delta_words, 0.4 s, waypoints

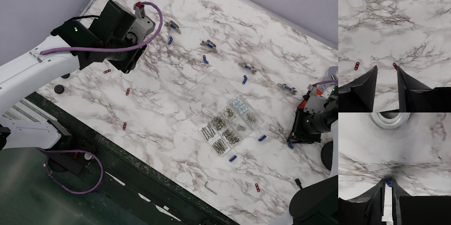R 410 757 53, 0 100 0, 96 0 -29, 10. L -125 647 282, 31 89 34, 74 0 -68, 29. Camera 770, -1 98 19, 100 1 0

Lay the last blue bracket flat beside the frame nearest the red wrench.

R left 3 up 21 near 3 tipnear 1 tipleft 1 close 10 L right 0 tipaway 0 open 1
